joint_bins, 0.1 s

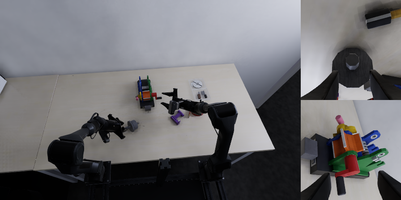R joints 11 117 -49 -57 -54 -30, 402 -66 119, 52 80 -31, 62 -10 78, 57. L joints -8 82 -26 -57 30 -81, 235 178 79, 29 -45 -84, 85 53 1, 39. Camera -173 20 1005, 54 0 -84, -2 -100 -1

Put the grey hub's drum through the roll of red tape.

128 128 128 128 128 128 145 128 128 128 128 128 128 102
